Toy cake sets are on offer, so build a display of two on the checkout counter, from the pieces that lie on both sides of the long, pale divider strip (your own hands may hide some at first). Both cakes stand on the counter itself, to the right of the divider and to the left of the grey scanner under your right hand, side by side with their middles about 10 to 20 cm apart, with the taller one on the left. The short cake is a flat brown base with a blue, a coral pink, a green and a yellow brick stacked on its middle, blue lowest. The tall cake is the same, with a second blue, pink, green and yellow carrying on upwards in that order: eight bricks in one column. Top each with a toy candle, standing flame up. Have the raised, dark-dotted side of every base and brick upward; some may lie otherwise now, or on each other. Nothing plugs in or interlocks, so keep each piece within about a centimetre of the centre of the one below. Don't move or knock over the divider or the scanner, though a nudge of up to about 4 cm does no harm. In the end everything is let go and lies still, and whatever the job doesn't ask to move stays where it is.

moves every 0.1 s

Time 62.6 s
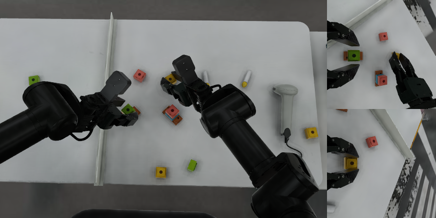C572 R507785372460571559583500556031e562693266 L475774341536586535569500428051e397677270

R501494498
R499490496 L499495499
R497486495 L498490498
R494484490 L496481497501501502500
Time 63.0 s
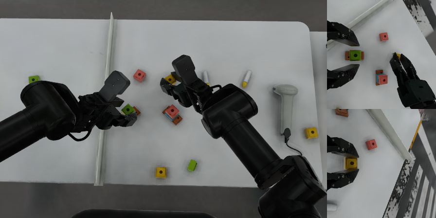C572 R507781370461571559583500556031e566694264 L474772340536587534569500428051e396676270

R493482486500499500490 L494475496501503503500
R489483483500497500490 L485481495502508506505
R489484483501497500490 L473490495503512509505
R488486481501497500490 L468498492502513510500
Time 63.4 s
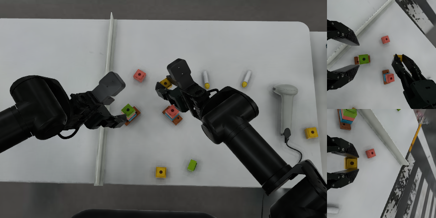C572 R502775363459571558581500558031e571695260 L466766338531589533559509420054e391670270

R488487480500497500490e512499495 L467501492501513510500
R487488480500497500490e511499496 L468502492501514511500
R487488481500497499490 L467502492501514511500
R485489480500497500490 L468502492501513510500e489490492
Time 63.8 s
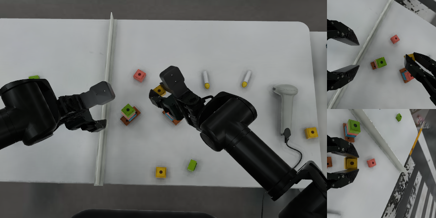C572 R497770355457571556579500561031e575695257 L452766336523593529539519410055e386664269

R485489479500497500490 L467503492501513509500e489491491
R487491479500497500490 L469505490499514509500
R486491480501497500490 L468505491499514509500
R487492479500497499490 L468503492500514509500
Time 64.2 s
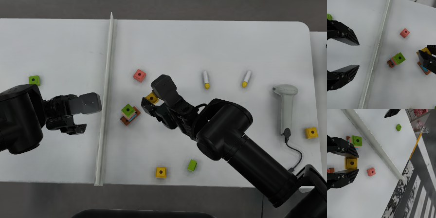C572 R491767347454571554576500565031e577696254 L438768334516595526517523404055e381659266

R485492478500497500490 L467504491499514509500
R487492483 L468504491498514509500
R490495484500498500490 L467505492498513509500
R492496488 L465505492498513509500
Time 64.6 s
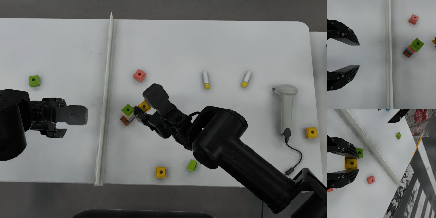C572 R486764340453571553574500567031e577697252 L425769331508597522494522403055e378655263

R495496491500498500490 L465505492498514508500
R495497492 L465504493498514508500
R496497493 L465505492497514508500
R495498493 L466505492497514508500e495499490
